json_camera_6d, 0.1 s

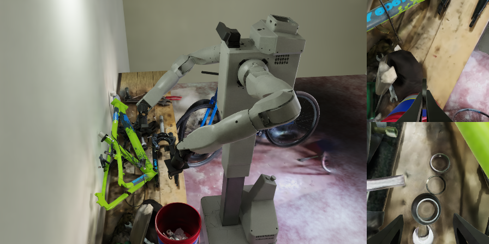R -256 119 2086, 6 100 -4, -97 5 -24, 56. L -57 245 1516, -31 63 71, 86 -13 50, 5. Camera 1332, 0 -83 -56
{"right": {"position": [-0.256, 0.119, 2.086], "rotation": [0.240, -0.048, -0.969, -0.969, 0.047, -0.243], "gripper": 0.056}, "left": {"position": [-0.057, 0.245, 1.516], "rotation": [-0.408, -0.762, 0.502, 0.858, -0.132, 0.496], "gripper": 0.005}}

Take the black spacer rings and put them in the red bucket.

{"right": {"position": [-0.253, 0.130, 2.090], "rotation": [0.239, -0.044, -0.970, -0.969, 0.051, -0.241], "gripper": 0.057}, "left": {"position": [-0.050, 0.268, 1.485], "rotation": [-0.473, -0.738, 0.482, 0.847, -0.229, 0.480], "gripper": 0.000}}
